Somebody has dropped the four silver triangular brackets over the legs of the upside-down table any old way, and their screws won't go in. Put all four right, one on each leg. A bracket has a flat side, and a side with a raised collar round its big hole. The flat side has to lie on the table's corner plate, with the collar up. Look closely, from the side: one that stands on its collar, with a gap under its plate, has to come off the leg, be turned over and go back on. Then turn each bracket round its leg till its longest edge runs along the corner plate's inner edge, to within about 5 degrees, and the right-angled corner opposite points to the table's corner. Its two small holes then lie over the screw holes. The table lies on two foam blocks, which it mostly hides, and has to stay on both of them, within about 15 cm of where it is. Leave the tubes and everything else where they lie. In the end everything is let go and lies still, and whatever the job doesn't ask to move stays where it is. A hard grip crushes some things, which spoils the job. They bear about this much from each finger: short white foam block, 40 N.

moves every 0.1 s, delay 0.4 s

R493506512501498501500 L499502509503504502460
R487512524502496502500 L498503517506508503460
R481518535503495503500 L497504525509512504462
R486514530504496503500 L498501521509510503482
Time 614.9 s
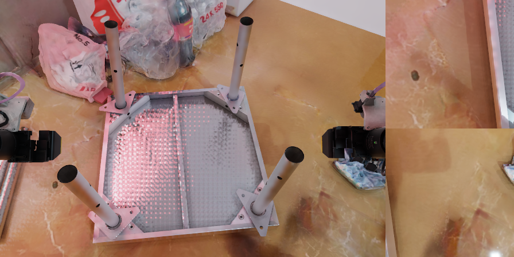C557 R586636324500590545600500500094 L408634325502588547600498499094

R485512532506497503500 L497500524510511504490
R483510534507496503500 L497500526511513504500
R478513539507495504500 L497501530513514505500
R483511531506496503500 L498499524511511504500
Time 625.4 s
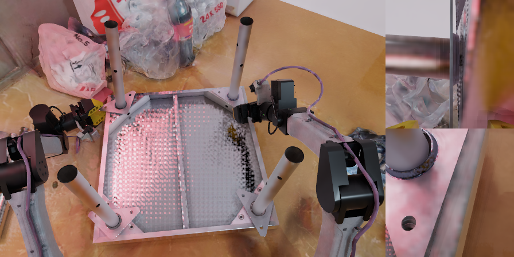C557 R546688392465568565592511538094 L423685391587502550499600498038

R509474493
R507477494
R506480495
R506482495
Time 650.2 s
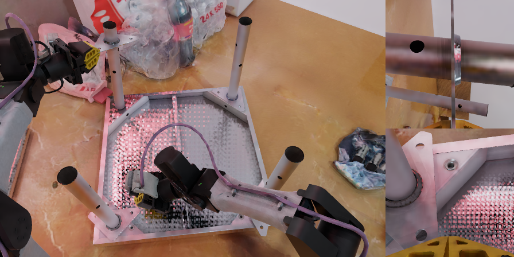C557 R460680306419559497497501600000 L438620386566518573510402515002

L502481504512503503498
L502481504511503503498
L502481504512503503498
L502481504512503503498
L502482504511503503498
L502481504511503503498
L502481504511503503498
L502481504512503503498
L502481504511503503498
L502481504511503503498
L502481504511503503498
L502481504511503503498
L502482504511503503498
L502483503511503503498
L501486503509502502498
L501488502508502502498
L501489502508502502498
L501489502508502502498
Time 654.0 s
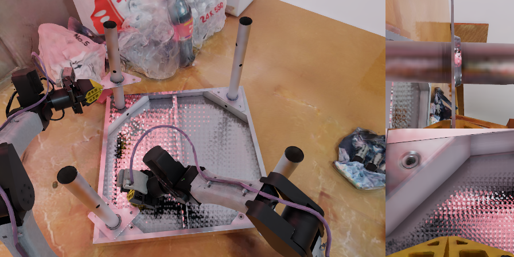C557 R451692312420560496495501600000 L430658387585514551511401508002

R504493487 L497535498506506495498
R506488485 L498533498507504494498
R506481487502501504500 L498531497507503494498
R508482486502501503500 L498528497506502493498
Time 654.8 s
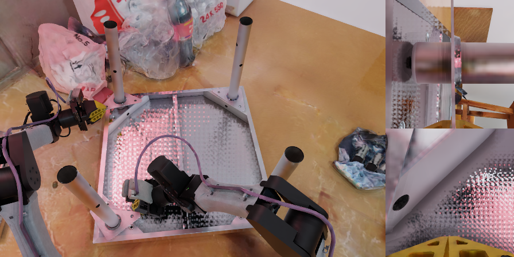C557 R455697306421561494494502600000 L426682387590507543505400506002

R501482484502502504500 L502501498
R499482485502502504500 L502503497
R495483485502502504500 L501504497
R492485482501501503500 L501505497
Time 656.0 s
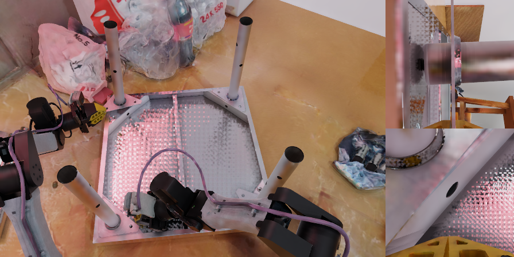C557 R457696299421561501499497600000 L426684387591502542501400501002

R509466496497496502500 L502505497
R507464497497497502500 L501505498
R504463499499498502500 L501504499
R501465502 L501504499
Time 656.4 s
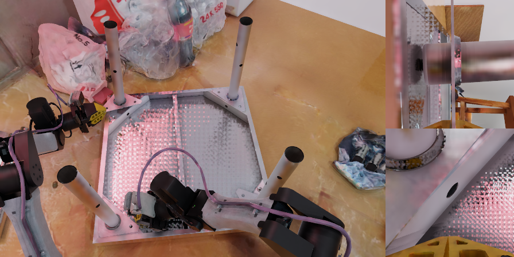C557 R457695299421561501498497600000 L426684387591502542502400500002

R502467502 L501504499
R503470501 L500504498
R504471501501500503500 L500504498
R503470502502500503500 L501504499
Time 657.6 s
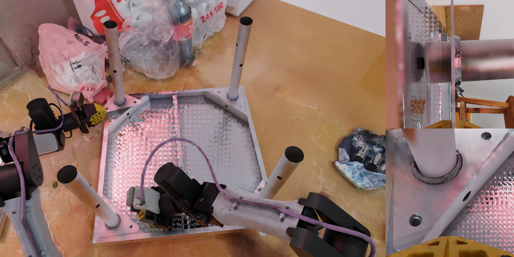C557 R462684297421562495496502600000 L426684387591502542501400500002

R499478502502500504500 L501504499
R499478502502500504500 L501503499
R499478502502500504500 L501503499
R499478502502500504500 L500502499
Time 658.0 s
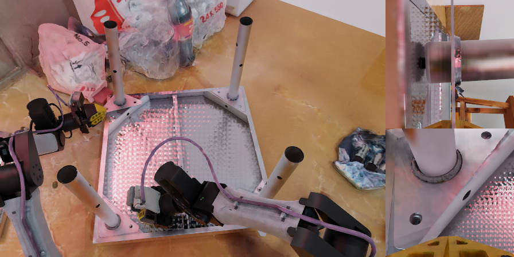C557 R462684297422562495495503600000 L426684387591502542501400501002

R498479502502500504500 L500502499
R498485502502500503500 L500502499
R499494502 L501502499
L501502499
R501502501 L501502499
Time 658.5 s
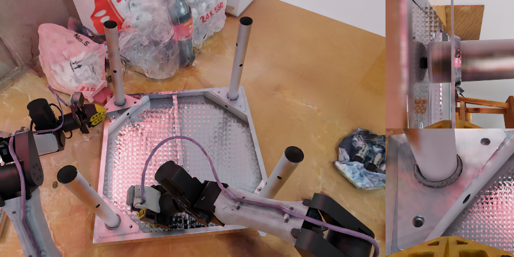C557 R462681297421561495495502600000 L426684387591502542501400501002

L500502499
L500502499
L500502499
L501502499
L501502499
L500502499
L500502499
L500502499
L501502499
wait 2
R507490507499504497540 L500501499499500500514
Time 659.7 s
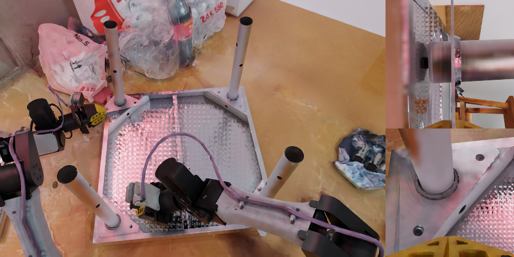C557 R462678298419559496495500600000 L426685387591502542501400501002

R515479513498508495540 L500501499499500500510
R522469519498511493540 L500501499499500500507
R519472516499510495540
R521473512499512493540
R524478509497514490528
R528475510497517489512
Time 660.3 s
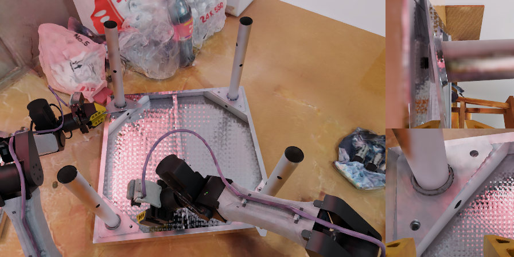C557 R464676300421561498498501600043 L426685387591502542501400501012

R523479509498514491500
R526479512498515491500 L496500497
R528481515497515490500 L493499495500498500500
R532479519496517489500 L490499494
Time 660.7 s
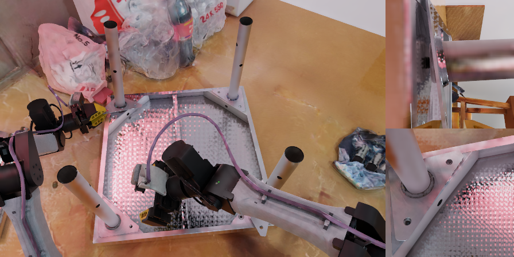C557 R469665304424564505508501600092 L426685387591502542501400501012

R527483515497514491500 L493497494500498500500
R529484516497513492500 L492493495501498500500
R531487519496512491500 L490491495502498500500
R534486525495513490500 L487489494503497501500
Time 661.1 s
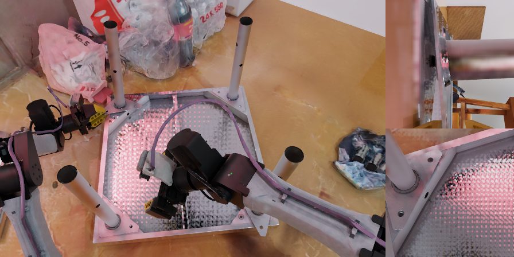C557 R475655308429569514520501598094 L425686386590502543501400502012

R526490520496511492500 L488485496504497501500
R526499519495510491500 L486481497506496502500
R528510521492510490500 L485478497506496502500
R532509526491511490500 L484476497506496502500
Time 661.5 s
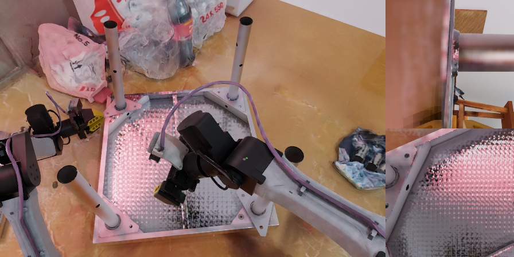C557 R483647314434573521531501595094 L423689384589503545500400506011

R526508523493509492500 L486477498506496502500
R526509519493507493500 L488469499506494502500
R527511518493506493500 L490462500505493502500
R531511522493507494500 L490454501505491502500
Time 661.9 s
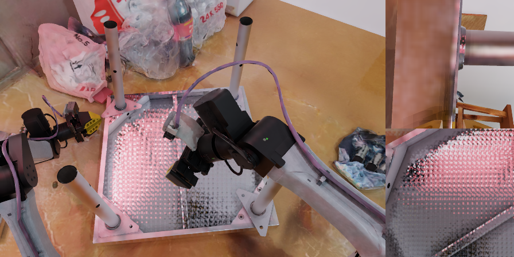C557 R491640321439575526541502591094 L420690382588503547499400507011

R525512519494506495500 L490457502506492502500
R525514516495506495500 L492466504508494505536
R527515515495506496500 L494477505509496507536
R532515519495507497500 L496482505510497509519
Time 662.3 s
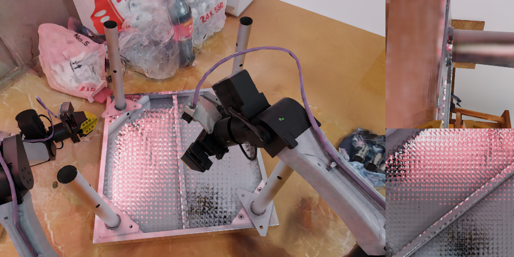C557 R499638328444578528549504587094 L418687381586503550499400507011

R527514516496506497500 L496481505509497508500
R528516513496506497500 L498480506512499510500
R530518510496506498500 L500481508514500512500
R536520511496508498500 L501482509516502514500
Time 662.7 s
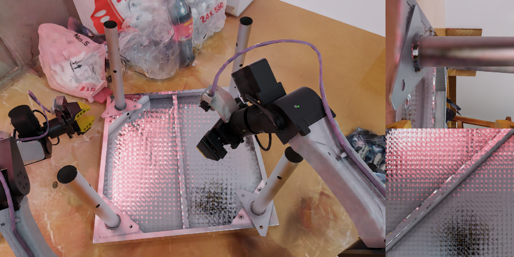C557 R511639335449580531558505581094 L417680381584504555502400503046

R530514508498507498500 L500481508515501512500
R529508506500507499500 L502482508515502513500
R531506505501508500500 L504483508516502514500
R538509505501510499500 L504482509517503515500
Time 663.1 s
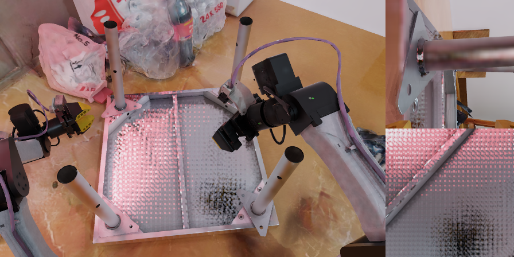C557 R520641340452581533564506577094 L416680382583506556508400499046

R532508506501509499500 L503481507515502513500
R530506502501510498500 L503482507515503513500
R533504500500512498500 L503483507516503515500
R539503498500515497500 L503482508517503516500
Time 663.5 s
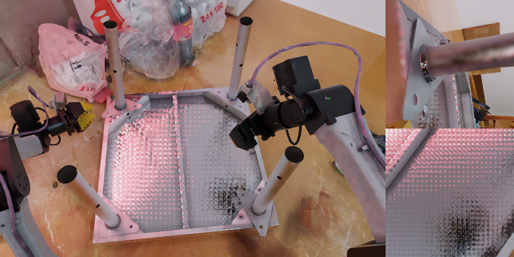C557 R533644343458583536572507569094 L417680383583509555519403488046

R545499495499519496500 L504483508518504517500
R544497490497520496500 L504485507518504518500
R537498487495518496500 L503484506517504517500
R538500483493519496500 L503485506516504517500
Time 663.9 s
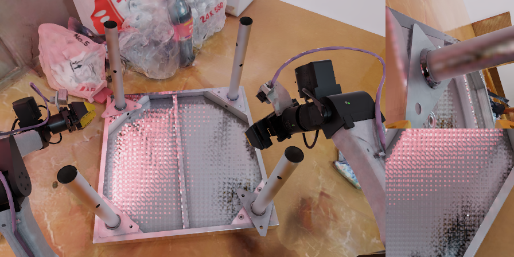C557 R544645343462583541579506560094 L418680385584513553529407477046

R540499480493519496500 L503486505515505516500
R541496478494520496500 L502486505515505516500
R542493476495520496500 L502487505515505516500
R542493475495519496500 L502490504514505516500
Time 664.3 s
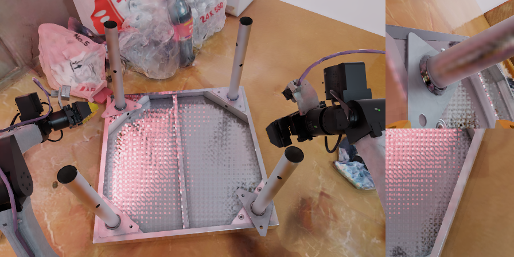C557 R555642342471583548588504547094 L419680386584517552539415466046

R542495474494519497500 L502491504514505516500
R531499480495514497500 L501490504511504513500
R528499480494514497500 L501491504511505513500
R527497480494514497500 L500491504511505513500
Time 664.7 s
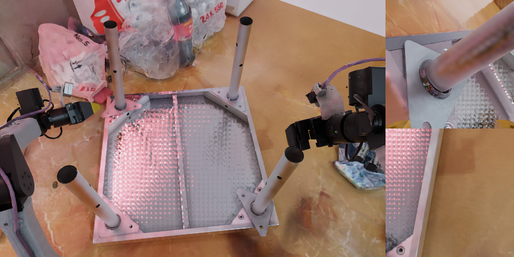C557 R569639335483586549596503528094 L420679387583524550549427453046

R529496480495515497500 L500492504511505513500
R526497482495514498500 L500495503509504511500
R515500486496509498500 L500496503510506514500
R507502492496505499500 L499495504513508517500
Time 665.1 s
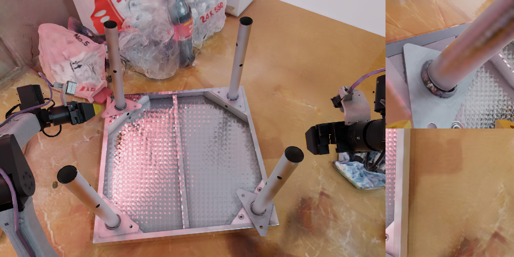C557 R578637329492587548599502514094 L421678387582530548555438444046

R503503495497503499500 L498494505515510520500
R503503496498503499500 L498499503514511521500
R503503497498503499500 L498505501512511522500
R503503497498503499500 L497507499511512522500
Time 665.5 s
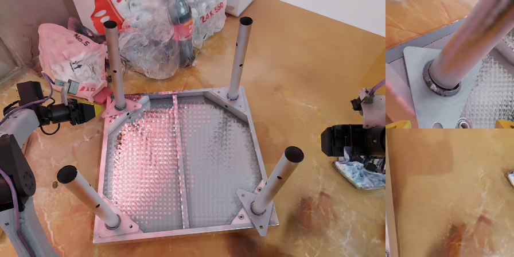C557 R585635325498588547600501503094 L421677387581534547558448438046

R503503497498503499500 L500510501508509516500
R503503497498503499500 L503512504504506510500
R503503497498503499500 L505514505501503505500
R503503498498502499500 L505512507501502503500
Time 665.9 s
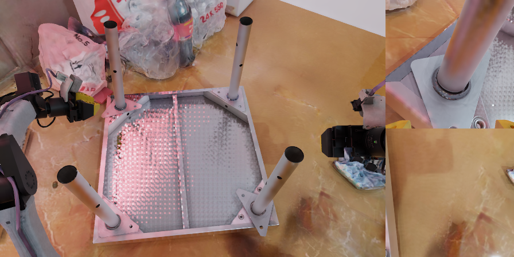C557 R585635325498589546600501502094 L420674389578543546560472425046

R502502498 L504509508
R501502499 L504507509
L504507510
L503507509
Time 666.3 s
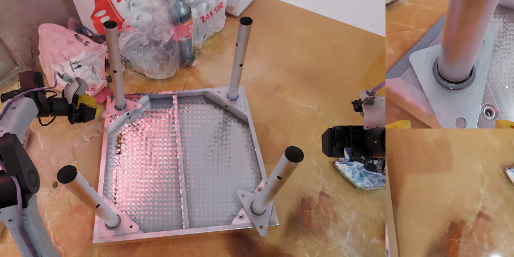C557 R586635324499589545600500501094 L421677388575550543556485419046

L502506508
L500505506
L500504506
L500503505
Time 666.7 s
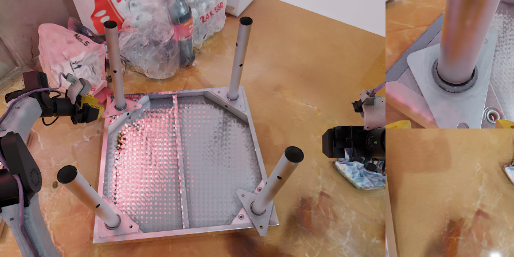C557 R586635324500589545600500500094 L422678389575551542556487418046

L500503505
L500503505
L500503505
L500503505
L500503505
L500503505
L500503505
L500502504
L501499504
L501496503
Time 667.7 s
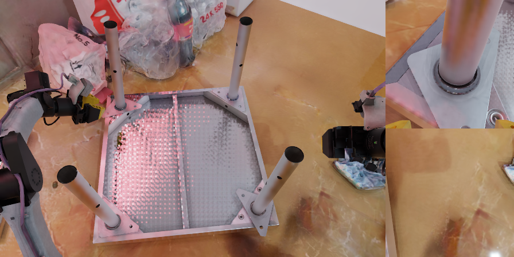C557 R586636324500589545600500500094 L423679390575551542555487418046

L501495503
L500496502
L500496502
L500496502
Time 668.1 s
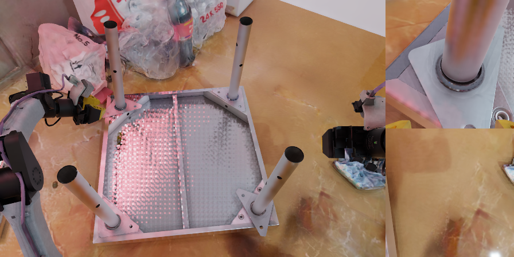C557 R586636324500589545600500500094 L423681390575551542556486418046

L500496502
L500496502
L500496502
L500496501
L500498501
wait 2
L507503503
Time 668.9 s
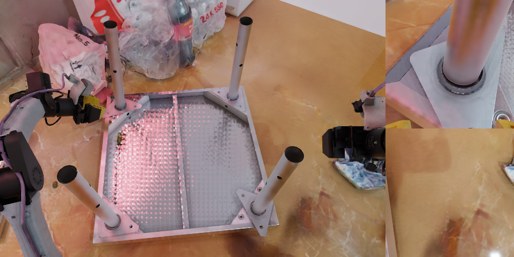C557 R586636324500589545600500500094 L423680391575551543556486418046

L512506505500499500500
L516508506
L513511504
L508512502
L504512501
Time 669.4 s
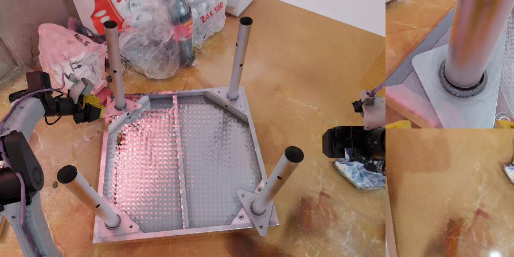C557 R586636324500590545600500500094 L423680392575551543556487418046

L503515500498497500500
L502515499498497500500
L500515499498498501500
L500513499
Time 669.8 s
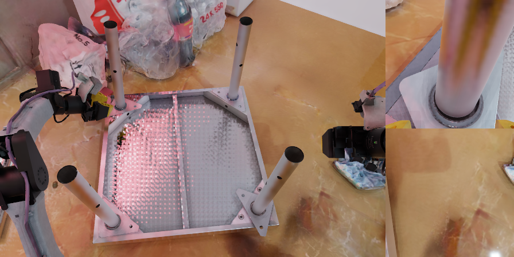C557 R586636324500590544600500500094 L429680394575550543555488417046

L500512499
L499512498
L500512497
L500511496
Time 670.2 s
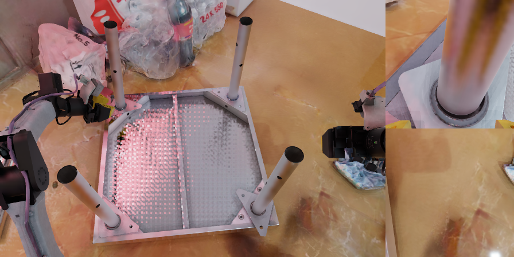C557 R586636324500590544600500500094 L429683394574550544557487419046

L500510496
L500510496
L500510496
L500510496
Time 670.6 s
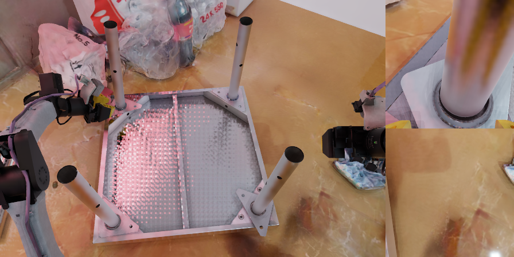C557 R586636324500590544600500500094 L429683394574550545557488419046

L500510496
L500510496
L500509496
L500505498
L500502499
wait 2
L501501493
